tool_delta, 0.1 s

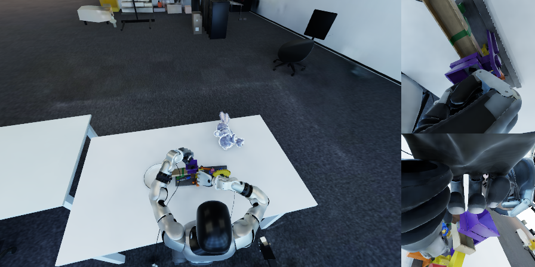R 30 857 428, 1 84 55, 100 2 -4, 24, tips 6 -78 134, 6 -115 133, 13 -77 86, 27 -80 86, 39 -82 70. L -54 822 509, 25 94 -22, 44 9 89, 11, tips 10 80 131, 5 104 130, 10 78 86, 25 81 82, 38 84 71. Camera 1011, 1 75 66, 100 -2 0

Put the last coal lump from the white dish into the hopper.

R500500500500500500503t500500500i500500500m500500500r500500500 L495502517501499508489t500500500m500500500l500500500
